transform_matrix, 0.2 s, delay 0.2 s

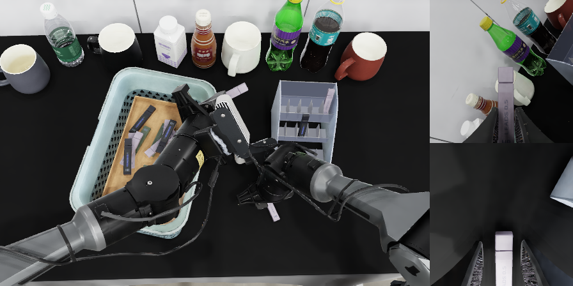R 242 -129 15, 7 1 -100, 31 -95 1, 29. L 333 -34 261, 82 -45 -36, -56 -46 -69, 13. Camera -5 4 856, 40 -3 -91, -6 -100 1
right matrix: 0.947 0.314 0.069 0.242 0.314 -0.949 0.013 -0.129 0.069 0.009 -0.998 0.015; gripper: 0.029
left matrix: -0.138 -0.557 0.819 0.333 -0.765 -0.465 -0.445 -0.034 0.629 -0.688 -0.362 0.261; gripper: 0.013

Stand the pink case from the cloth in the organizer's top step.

right matrix: 0.948 0.312 0.070 0.242 0.312 -0.950 0.014 -0.130 0.071 0.009 -0.997 0.014; gripper: 0.026
left matrix: -0.138 -0.557 0.819 0.333 -0.766 -0.464 -0.445 -0.034 0.628 -0.689 -0.362 0.261; gripper: 0.007
